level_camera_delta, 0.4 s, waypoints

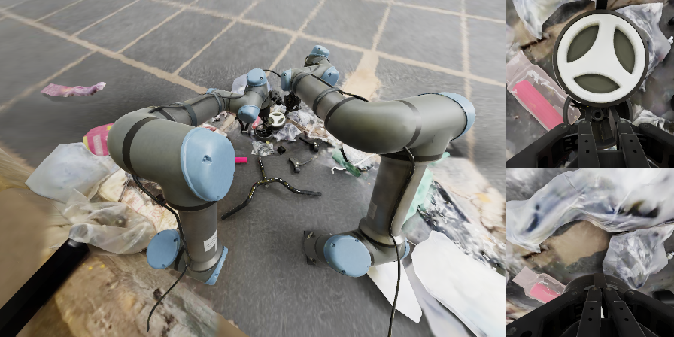R 187 653 642, -30 94 -18, 52 1 -85, 1. L 62 660 566, 19 98 11, 53 -1 -85, 24. Camera 747, -2 92 40, 100 2 0

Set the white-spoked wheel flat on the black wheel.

R472502493499482501499 L489495478503481497499
